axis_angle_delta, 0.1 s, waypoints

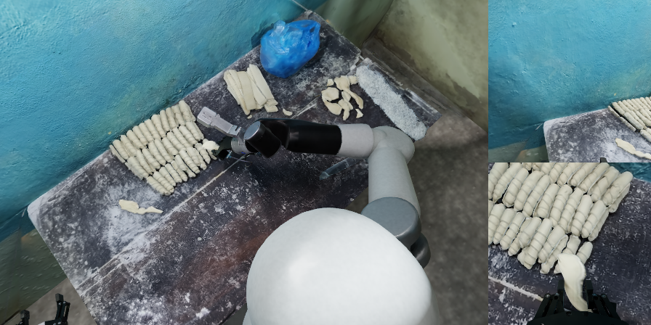R 498 -151 101, 56 20 -80, 34 -94 0, 27. L 395 432 249, 93 -25 -28, -26 -97 0, 69. Camera 133 59 1021, 27 -24 -93, -66 -75 0

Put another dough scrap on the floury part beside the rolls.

right position: -0.3 13.3 0.0; rotation: 0.18 -0.30 0.93 11.0; gripper: 2.5
left position: 0.0 0.0 0.0
